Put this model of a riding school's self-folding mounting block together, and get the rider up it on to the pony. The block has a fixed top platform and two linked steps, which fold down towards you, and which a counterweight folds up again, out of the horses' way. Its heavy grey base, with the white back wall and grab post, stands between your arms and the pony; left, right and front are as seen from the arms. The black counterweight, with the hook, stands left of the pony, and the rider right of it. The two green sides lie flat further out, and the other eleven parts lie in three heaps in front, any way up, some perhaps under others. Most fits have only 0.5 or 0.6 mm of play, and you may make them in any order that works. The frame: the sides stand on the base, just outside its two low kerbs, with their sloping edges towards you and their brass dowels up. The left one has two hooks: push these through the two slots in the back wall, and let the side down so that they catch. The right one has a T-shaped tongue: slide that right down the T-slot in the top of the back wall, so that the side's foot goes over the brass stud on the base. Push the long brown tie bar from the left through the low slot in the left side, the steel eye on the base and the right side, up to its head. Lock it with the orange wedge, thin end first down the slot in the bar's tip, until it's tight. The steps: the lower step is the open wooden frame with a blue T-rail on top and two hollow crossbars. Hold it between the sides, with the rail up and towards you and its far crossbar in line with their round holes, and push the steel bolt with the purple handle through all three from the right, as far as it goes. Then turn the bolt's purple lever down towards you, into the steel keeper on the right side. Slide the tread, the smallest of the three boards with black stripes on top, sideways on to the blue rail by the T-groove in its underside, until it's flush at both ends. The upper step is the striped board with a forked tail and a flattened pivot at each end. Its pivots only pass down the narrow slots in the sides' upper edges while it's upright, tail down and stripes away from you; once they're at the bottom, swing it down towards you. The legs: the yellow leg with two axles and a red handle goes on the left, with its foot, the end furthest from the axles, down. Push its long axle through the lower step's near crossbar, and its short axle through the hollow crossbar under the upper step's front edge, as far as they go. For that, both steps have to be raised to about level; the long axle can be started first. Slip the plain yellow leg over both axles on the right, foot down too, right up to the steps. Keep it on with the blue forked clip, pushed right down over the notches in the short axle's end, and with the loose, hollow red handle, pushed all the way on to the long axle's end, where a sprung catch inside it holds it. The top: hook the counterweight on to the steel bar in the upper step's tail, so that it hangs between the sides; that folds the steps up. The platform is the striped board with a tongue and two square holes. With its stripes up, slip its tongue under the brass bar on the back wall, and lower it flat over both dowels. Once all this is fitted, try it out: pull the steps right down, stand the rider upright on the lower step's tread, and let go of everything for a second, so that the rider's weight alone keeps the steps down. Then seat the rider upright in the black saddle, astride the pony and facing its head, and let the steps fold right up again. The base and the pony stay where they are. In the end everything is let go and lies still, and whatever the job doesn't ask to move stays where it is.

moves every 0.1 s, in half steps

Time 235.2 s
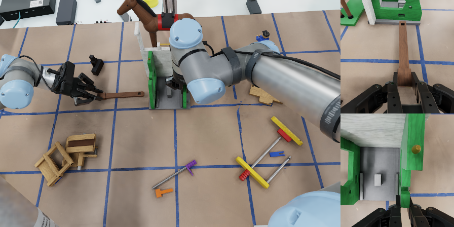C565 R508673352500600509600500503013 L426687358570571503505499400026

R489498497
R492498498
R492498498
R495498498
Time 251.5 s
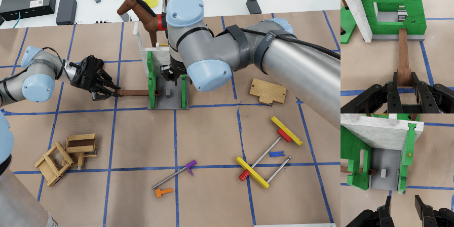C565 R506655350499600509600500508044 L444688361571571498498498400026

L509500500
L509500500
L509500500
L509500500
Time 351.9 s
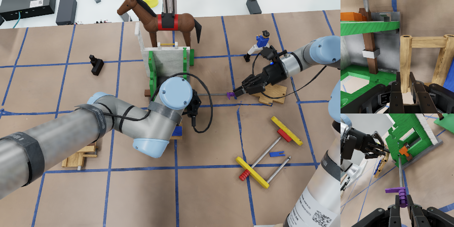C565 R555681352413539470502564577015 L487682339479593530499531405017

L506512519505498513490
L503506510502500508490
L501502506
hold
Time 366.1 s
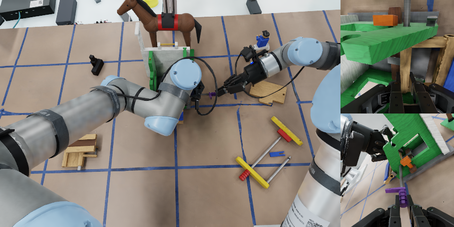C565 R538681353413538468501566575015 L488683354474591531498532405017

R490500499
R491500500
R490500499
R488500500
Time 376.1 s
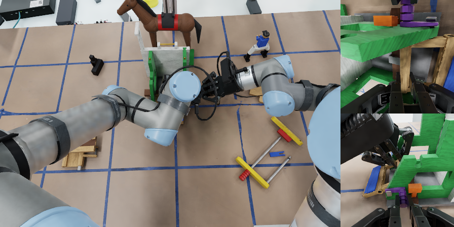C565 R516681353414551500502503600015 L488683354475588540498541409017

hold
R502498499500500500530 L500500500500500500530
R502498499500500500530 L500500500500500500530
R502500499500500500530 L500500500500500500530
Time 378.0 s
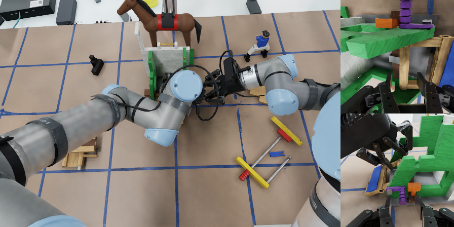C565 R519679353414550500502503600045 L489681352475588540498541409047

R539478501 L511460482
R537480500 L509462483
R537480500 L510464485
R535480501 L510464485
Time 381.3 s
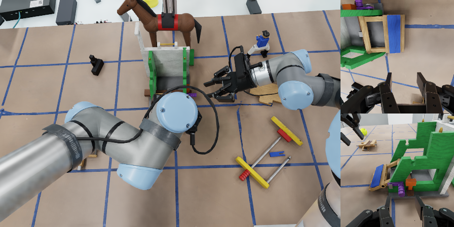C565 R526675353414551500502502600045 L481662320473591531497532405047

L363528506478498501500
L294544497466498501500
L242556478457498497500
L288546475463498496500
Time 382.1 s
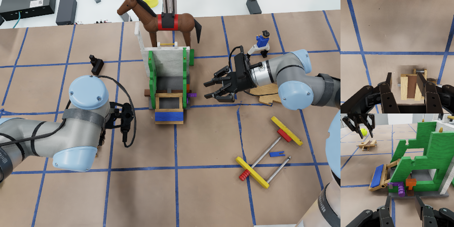C565 R526675353414551500502503600045 L435673313477597505500505400047

L397528452482498489500
L439516470489498493500
L471508484495500496500
L486502492
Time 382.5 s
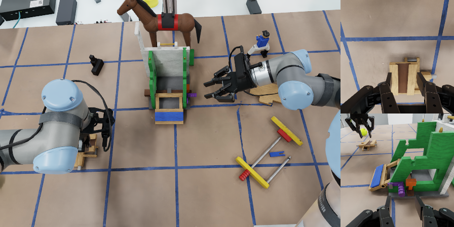C565 R526675353414551500502503600045 L425675309481598499500499400047

L494500497
hold
hold
hold
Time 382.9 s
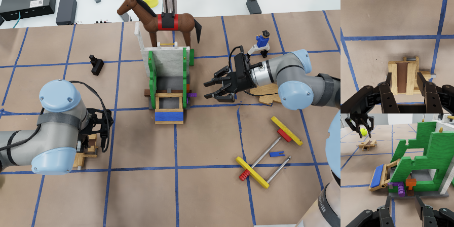C565 R526675353414551500502503600045 L424675308481598499500499400047

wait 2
L494504501498500497500
L477510497492500486500
L458518494486500471500
L435524491484500452500
L420522492487498436500
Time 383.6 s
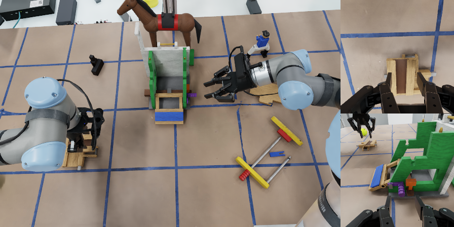C565 R526675353414551500502502600045 L420677308491599495500494400047

L410514496495498427500
L409502501505496424500
L416494506513494430500
L431488509515494445500
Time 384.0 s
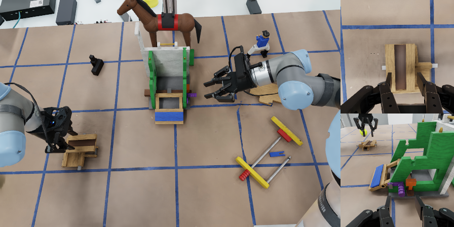C565 R526675353414551500502502600045 L409678308522597494499494400047

L454490508514494464500
L472492504509496479500
L485496502506498490500
L494498501
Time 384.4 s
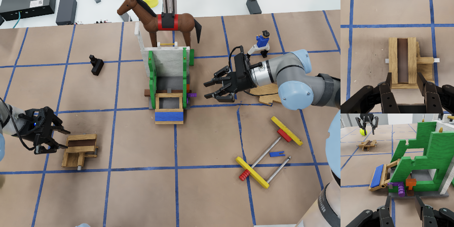C565 R526675353414551500502502600045 L405677309533595499501499400047

hold
hold
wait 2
L502504496497500506500
L504512491492502523500
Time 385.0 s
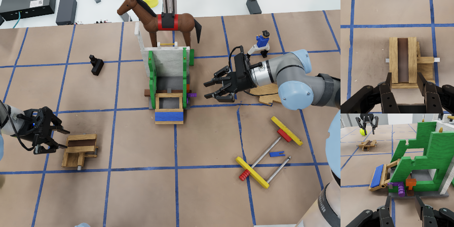C565 R526675353414551500502502600045 L405677309533595500500499400047

L507518487490504547500
L506516490489504570500
L505506497495502585500
L504490507505500587500
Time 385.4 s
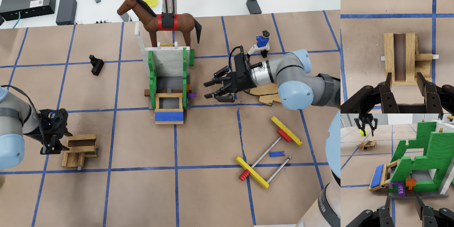C565 R526675353414551500502502600045 L405679307509599495499495400047

L504482511509500573500
L504482511511498551500
L502486508508498530500
L501492506504500516500
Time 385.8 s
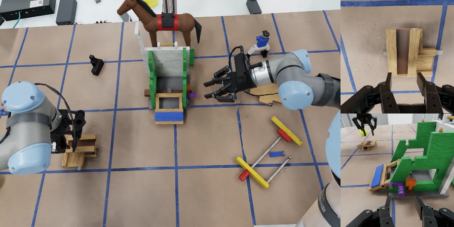C565 R526675353414551500502502600045 L406677308484599498501498400047

L501496502502500508500
hold
hold
hold
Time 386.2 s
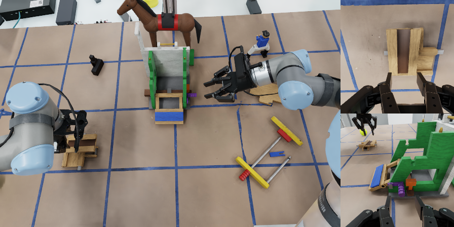C565 R526675353414551500502502600045 L406677309482598499500499400047

hold
hold
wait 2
L498512501500500500533
L496522500500500500533
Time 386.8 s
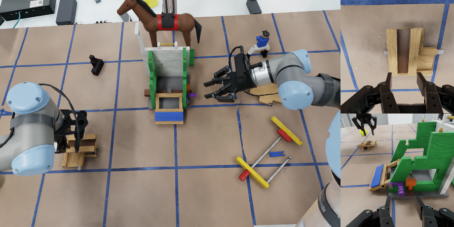C565 R526675353414551500502502600045 L406677309482598499500499400047

L494530501501500497533
L493534499501500497533
L493530499501500497520
L495528498501500497506
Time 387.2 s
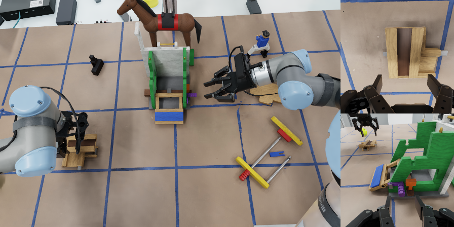C565 R526675353414551500502502600045 L405681309482598499501499400080

L496526500
L496524500
L496524500
L496522500
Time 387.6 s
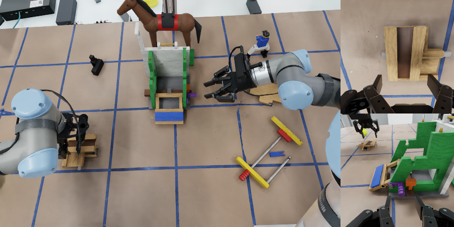C565 R526675353414551500502502600045 L405684309483598499501500400080

L496522500
L497520499
L497518499
L497516499
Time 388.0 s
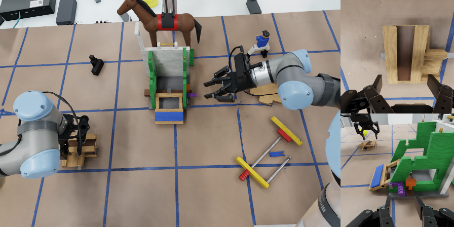C565 R526675353414551500502502600045 L404686308483598499501500400080

L497514499
L498512501
L498512501
L498510501
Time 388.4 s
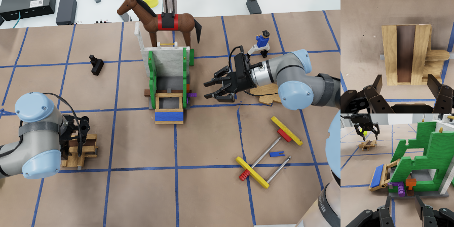C565 R526675353414551500502502600045 L404688309483598499501500400080

L498510501
L500510500
L500508500
L500508500
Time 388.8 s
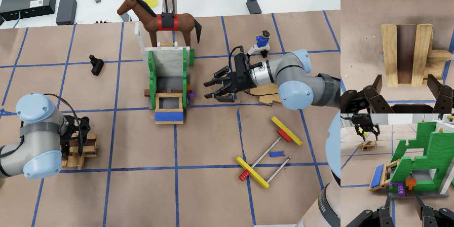C565 R526675353414551500502502600045 L404689309483598499501500400080

L497508499
L497508499
L497510499
L498510501
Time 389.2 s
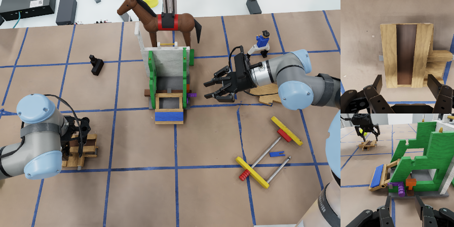C565 R526675353414551500502502600045 L404690308483598499501500400080

L500510500
L500506500
L500504500
hold
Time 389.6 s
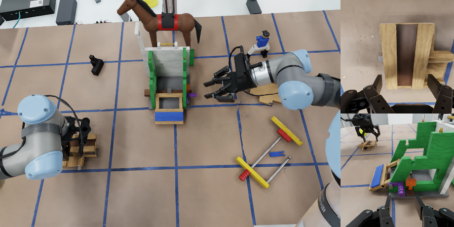C565 R526675353414551500502502600045 L403690308483598499501500400080

hold
hold
L500502500500500500460
L500502500500500500460
L500500500500500500460
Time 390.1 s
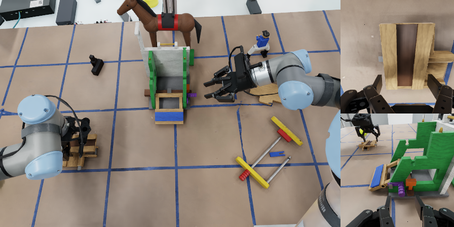C565 R526675353414551500502502600045 L403691308483599499501500400073

hold
L500500500500500500460
L500500500500500500460
L500500500500500500460
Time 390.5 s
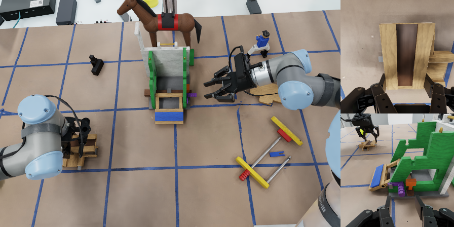C565 R526675353414551500502502600045 L403691308483599499501500400064

L500500500500500500460
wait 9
R499500498506496499500
R496498498515494498500
R494498497529488498500
R491496496540484498500
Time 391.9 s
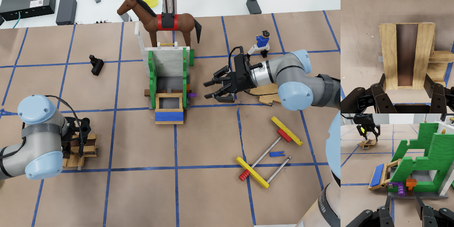C565 R526675353414551501499497600045 L403691308483599500501500400064

R488492495554478497500
R486490492564472496500
R483486491575468494500
R481484488584464494500
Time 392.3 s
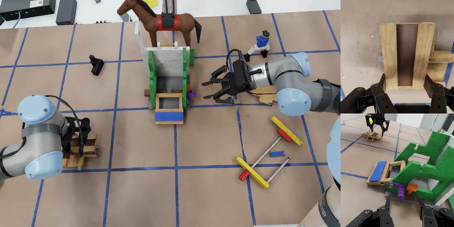C565 R524674352414552505489473596045 L403691308483599500501500400064

R479480487592460492500
R477476483600458490500
R475474480606454488500
R473470476612452487500
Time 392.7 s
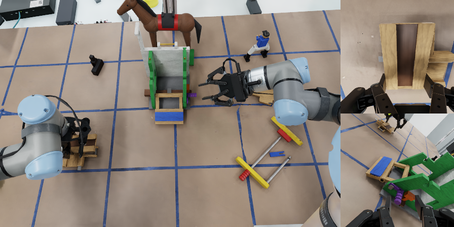C565 R522672350415552511472439574045 L403691308483599500501500400064

R471466473616450485500
R472464470617450484500
R470460467619448483500
R470458464620448480500
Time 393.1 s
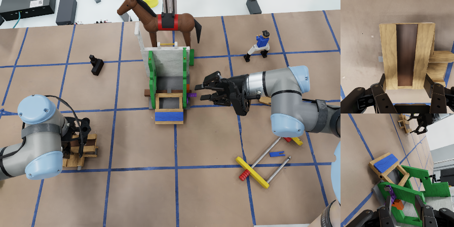C565 R519668347415550518456415530045 L403691308483599500501500400064

R470456459621450478500
R471456457620450476500
R470454455618452477500
R472454454613454477500
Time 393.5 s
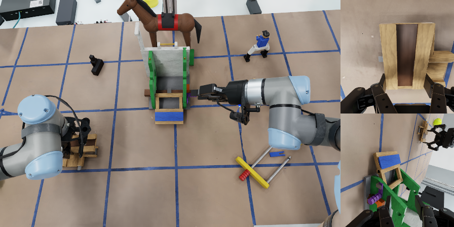C565 R515663342415547525448418478045 L403691308483599499501500400064

R472454451609456477500
R475456452604458476500
R475458452597462477500
R477460455590466477500
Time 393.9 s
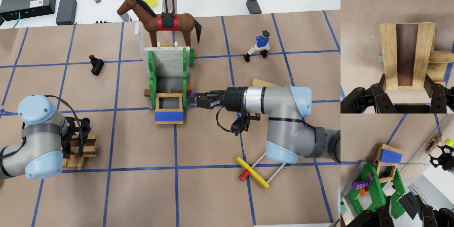C565 R512658337415544530448442437045 L403691308483599499501500400064

R478464457580470480500
R483468461571474483500
R486472467560478484500
R489478472548482487500
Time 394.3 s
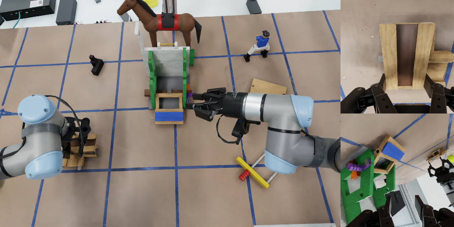C565 R510654332415541533453468418045 L403691308483599499501500400064

R491484480534488490500
R494490485522492494500
R495494491512496498500
R497496495506498499500
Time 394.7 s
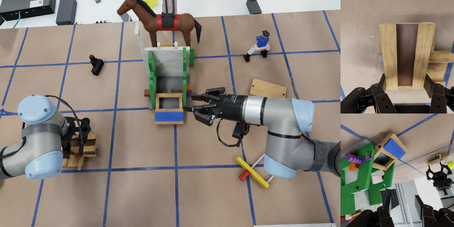C565 R510653330415540534456479413045 L403691308483599499501500400064

R498496497
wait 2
R499498498504498500500
R496496498510496497500
R495494498520492495500
